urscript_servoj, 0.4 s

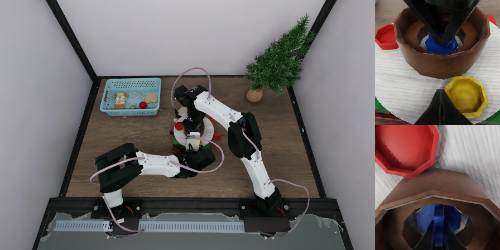R joints 40 131 119 -78 1 -15, 342 -22 89, 0 -1 -100, 81 -58 1, 7. L joints -69 104 55 -4 -51 -48, 265 -11 84, 86 -5 -51, -7 -100 -1, 0. Camera -168 -8 952, 52 2 -85, 0 -100 -2
servoj([0.6976, 2.2868, 2.0834, -1.3629, 0.0164, -0.2595]) # right
rq_move(235) # right
servoj([-1.2073, 1.8232, 0.9539, -0.0783, -0.8944, -0.8352]) # left
rq_move(255) # left

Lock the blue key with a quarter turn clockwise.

servoj([0.6904, 2.2935, 2.0868, -1.3610, -0.0001, 0.5543]) # right
rq_move(255) # right
